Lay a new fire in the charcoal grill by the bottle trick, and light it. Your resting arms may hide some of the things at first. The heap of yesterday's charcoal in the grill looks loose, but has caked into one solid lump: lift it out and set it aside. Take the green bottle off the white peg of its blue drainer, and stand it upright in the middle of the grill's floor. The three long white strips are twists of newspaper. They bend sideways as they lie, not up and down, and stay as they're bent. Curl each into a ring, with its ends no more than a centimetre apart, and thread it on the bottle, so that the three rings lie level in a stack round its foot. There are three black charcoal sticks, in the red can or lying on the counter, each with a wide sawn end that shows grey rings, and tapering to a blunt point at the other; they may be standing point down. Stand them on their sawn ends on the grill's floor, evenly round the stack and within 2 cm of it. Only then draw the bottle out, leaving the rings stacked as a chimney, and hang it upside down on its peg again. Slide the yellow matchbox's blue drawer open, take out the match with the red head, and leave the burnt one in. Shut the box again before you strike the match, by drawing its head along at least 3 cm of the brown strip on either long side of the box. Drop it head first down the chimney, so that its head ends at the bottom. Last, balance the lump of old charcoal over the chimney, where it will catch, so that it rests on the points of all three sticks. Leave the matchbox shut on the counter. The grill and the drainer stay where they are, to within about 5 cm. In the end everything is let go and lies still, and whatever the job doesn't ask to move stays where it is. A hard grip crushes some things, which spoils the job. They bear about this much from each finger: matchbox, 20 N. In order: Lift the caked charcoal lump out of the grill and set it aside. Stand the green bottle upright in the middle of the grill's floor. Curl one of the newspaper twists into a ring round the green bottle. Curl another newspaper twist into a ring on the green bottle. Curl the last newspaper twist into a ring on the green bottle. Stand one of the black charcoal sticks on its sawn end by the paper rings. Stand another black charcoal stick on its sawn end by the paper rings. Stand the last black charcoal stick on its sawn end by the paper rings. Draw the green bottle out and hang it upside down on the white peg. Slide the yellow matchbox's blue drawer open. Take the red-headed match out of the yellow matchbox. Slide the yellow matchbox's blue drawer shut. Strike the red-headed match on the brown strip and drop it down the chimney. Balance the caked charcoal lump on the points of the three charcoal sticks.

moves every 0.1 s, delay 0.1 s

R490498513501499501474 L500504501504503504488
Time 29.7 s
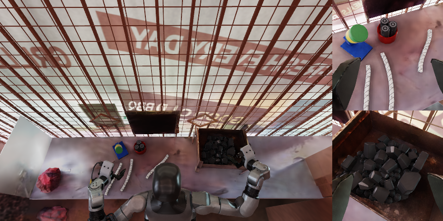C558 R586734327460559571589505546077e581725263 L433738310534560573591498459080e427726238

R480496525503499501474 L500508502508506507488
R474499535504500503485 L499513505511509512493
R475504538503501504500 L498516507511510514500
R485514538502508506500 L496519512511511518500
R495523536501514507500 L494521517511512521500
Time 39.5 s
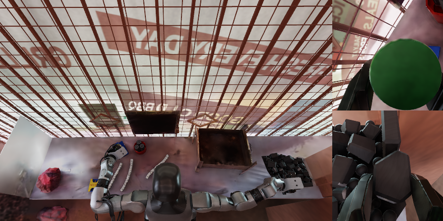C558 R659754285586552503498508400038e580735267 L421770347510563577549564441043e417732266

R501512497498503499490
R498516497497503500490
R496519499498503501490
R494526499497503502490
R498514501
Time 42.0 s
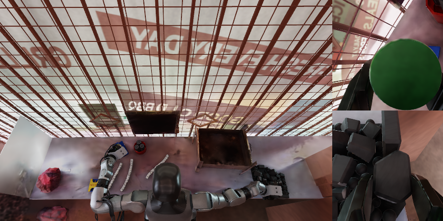C558 R651790281577563488483502401038e575746272 L421770347510563577550564441043e417732266

R502497503
R502497502
R501497501
R501498501
R501498501
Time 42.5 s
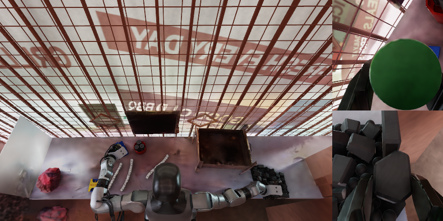C558 R651789282577563489485501401038e576746272 L421770347510563577550564441043e417731266

hold
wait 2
R501499500500501500514 L501499497
R501499500500501500512 L503496494
R497490501500500499511 L505493493
R489486500 L506490493
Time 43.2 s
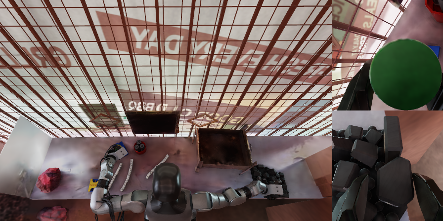C558 R651787281578562488484500401049e575747270 L421770344509564576551563441043e417731264

R480474506 L507486492
R475464509 L509482492
R476457512503497501500 L510478491503502501490
R480455515505495501500 L510476491503502501490
R495456523509491500500 L511475491503502501490
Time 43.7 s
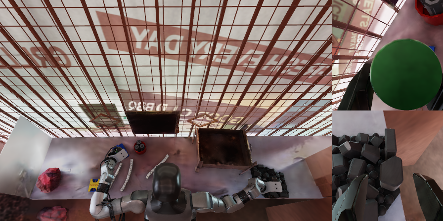C558 R644769286579561494489504401049e574748266 L424765339510565575552561440043e418732259

R508458528512488500500 L510476491503502502490
R511454538516483500500 L512468488503502502490
R506458544518479503500 L514460484503502502490
R497455553520475503500 L518468495508504496490
R489455558521472504500 L521480507513506490490
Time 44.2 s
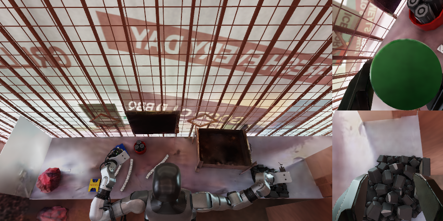C558 R647747302579556527515525404049e579738268 L429755334511564576551562441043e419733255

R479457561521470504500 L527488518517509486490
R470464561520469505500 L531490521519511485490
R461473561518468507500 L539485523524514486490
R455481560517467508500 L545479523527517487490
R448491558515467509500 L551474519530519491490
